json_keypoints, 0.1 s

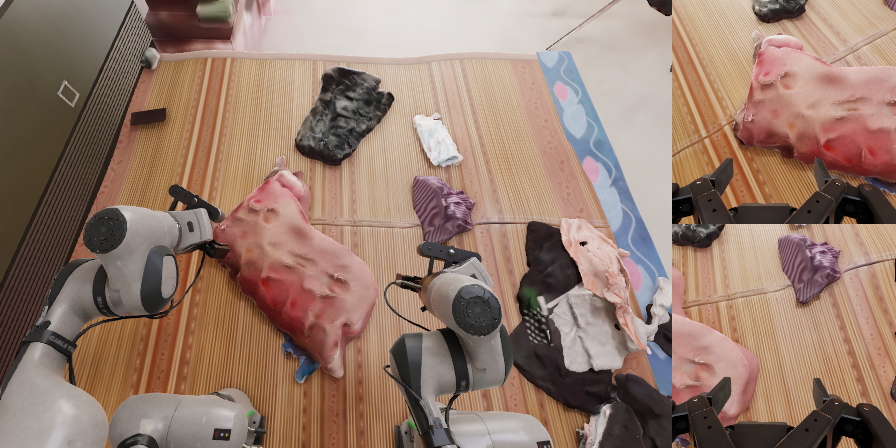R 323 -206 325, 38 -4 -92, -18 -98 -3, 89. L 401 326 346, 38 -7 -92, -45 -89 -11, 89. Camera 75 5 1134, 44 1 -90, 6 -100 2
{"right": {"points": [277.2, -201.7, 436.1, 333.0, -152.8, 327.3, 313.7, -259.7, 323.6]}, "left": {"points": [355.7, 334.5, 457.1, 376.7, 277.3, 340.2, 425.4, 374.1, 352.4]}}

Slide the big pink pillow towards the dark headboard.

{"right": {"points": [273.4, -169.0, 418.9, 327.4, -119.9, 309.3, 303.3, -225.7, 303.8]}, "left": {"points": [378.6, 331.9, 454.0, 390.6, 276.4, 335.1, 450.6, 366.3, 349.1]}}
